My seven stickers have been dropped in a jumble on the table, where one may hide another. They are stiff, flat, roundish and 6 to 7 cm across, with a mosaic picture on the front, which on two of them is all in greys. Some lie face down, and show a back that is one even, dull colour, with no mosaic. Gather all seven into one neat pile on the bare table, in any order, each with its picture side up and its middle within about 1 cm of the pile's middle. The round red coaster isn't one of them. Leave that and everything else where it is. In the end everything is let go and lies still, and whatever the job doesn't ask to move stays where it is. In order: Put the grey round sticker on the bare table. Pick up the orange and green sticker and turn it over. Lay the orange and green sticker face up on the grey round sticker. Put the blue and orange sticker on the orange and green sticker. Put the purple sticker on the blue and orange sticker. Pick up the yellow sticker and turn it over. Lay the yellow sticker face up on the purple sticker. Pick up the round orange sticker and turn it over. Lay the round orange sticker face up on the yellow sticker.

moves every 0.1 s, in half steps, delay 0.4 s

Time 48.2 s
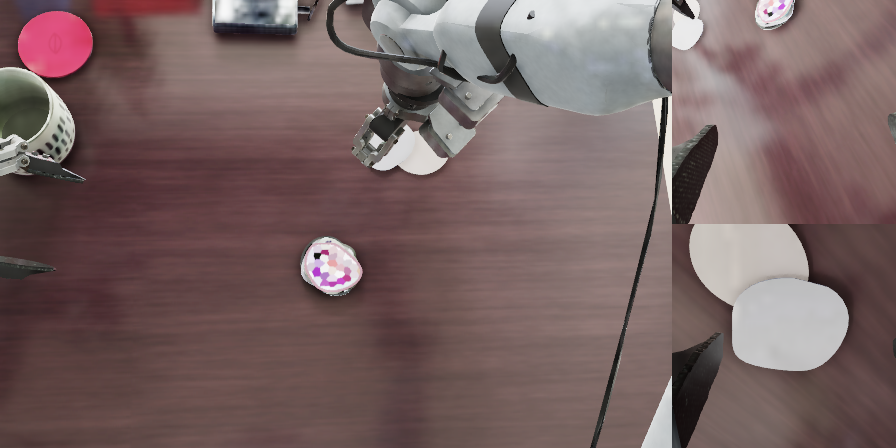C575 R533709328500600499432500427084e566562284 L454678291570571502469534411083e358613213

hold
R499514502
R498526504
R498530504
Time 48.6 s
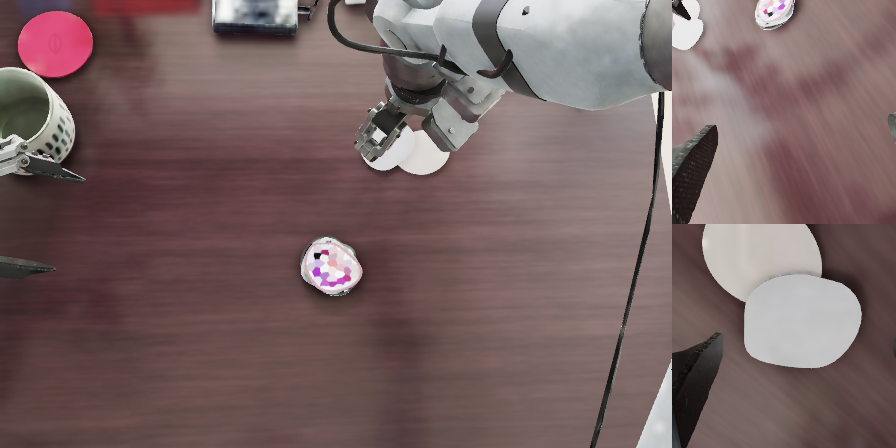C575 R534709329500600500431500427084e564562285 L454678291570571502469534411083e358613213

R500524504
R500512504
R501510503
R501512503
R501516503
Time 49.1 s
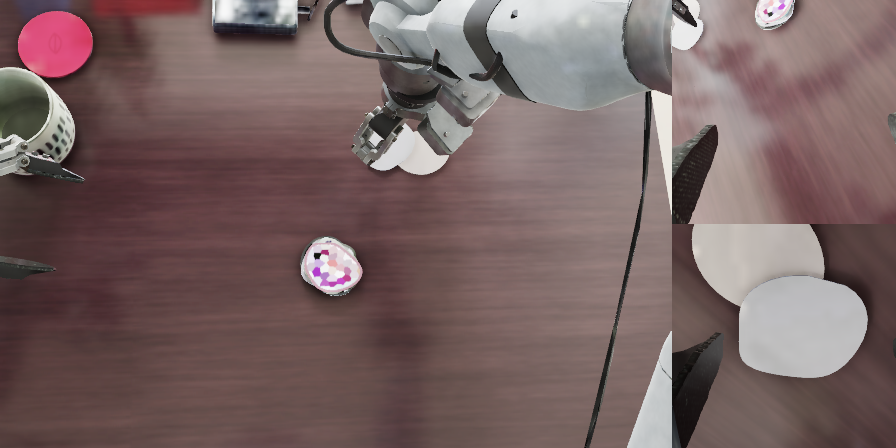C575 R533713330500600499432500427084e563565287 L454678291570571502469534411083e358613213

R501518503
R501516503
R502508501
hold
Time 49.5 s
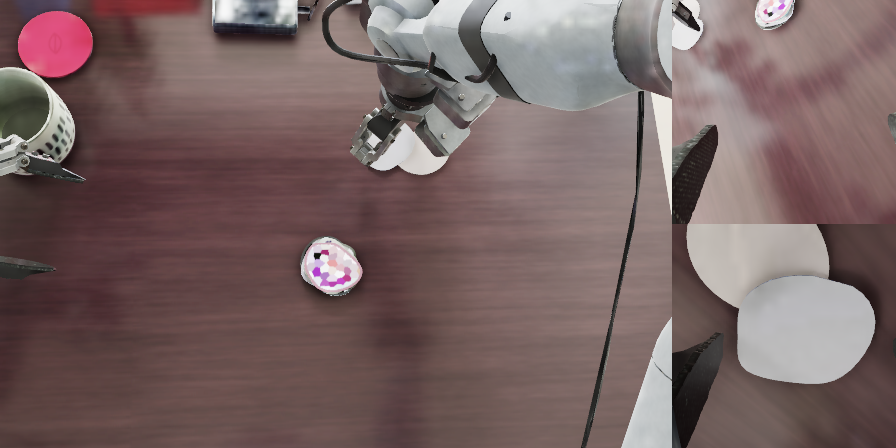C575 R533715330500600499431500427084e563567288 L454678291570571502469534411083e358613213

hold
hold
R501500503500500500481
R501500503500500500480
